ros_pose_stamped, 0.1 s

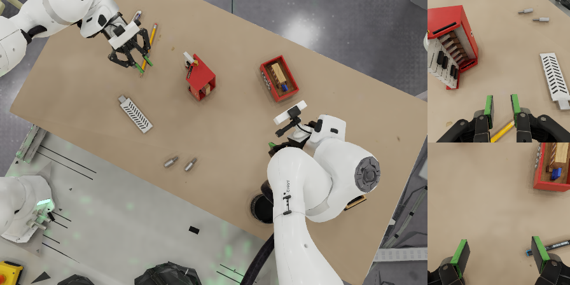R 492 -245 133, 17 42 -89, 87 -49 -6, 80. L 519 206 81, -30 -70 -65, -92 39 0, 24. Camera 275 -137 1181, 11 6 -99, 43 -90 0
right_pose: {position: {x: 0.4923, y: -0.2446, z: 0.1331}, orientation: {x: -0.842, y: -0.484, z: -0.186, w: 0.145}}
right_gripper: {position: 0.0796}
left_pose: {position: {x: 0.5195, y: 0.2060, z: 0.0806}, orientation: {x: 0.501, y: -0.758, z: 0.230, w: 0.349}}
left_gripper: {position: 0.0239}

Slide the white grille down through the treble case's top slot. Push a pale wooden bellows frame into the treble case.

right_pose: {position: {x: 0.4867, y: -0.2738, z: 0.1357}, orientation: {x: -0.855, y: -0.479, z: -0.156, w: 0.125}}
right_gripper: {position: 0.0800}
left_pose: {position: {x: 0.5060, y: 0.2174, z: 0.0744}, orientation: {x: 0.500, y: -0.761, z: 0.225, w: 0.348}}
left_gripper: {position: 0.0295}
